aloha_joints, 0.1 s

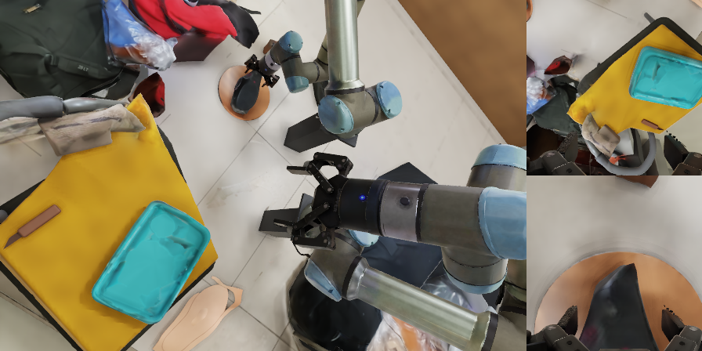R joints 37 -21 141 -211 -90 -128, 287 -351 62, 0 0 -100, -97 25 0, 87. L joints 73 -127 111 -103 -82 -15, 367 266 776, 49 0 -87, -2 100 -1, 88. Camera 603 389 1247, -36 -27 -89, -86 -28 43
[1.279, -2.225, 1.941, -1.789, -1.439, -0.268, 1.00, 0.649, -0.358, 2.466, -3.687, -1.564, -2.226, 1.00]

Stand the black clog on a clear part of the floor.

[1.279, -2.225, 1.941, -1.789, -1.439, -0.268, 1.00, 0.650, -0.304, 2.434, -3.711, -1.564, -2.212, 0.99]
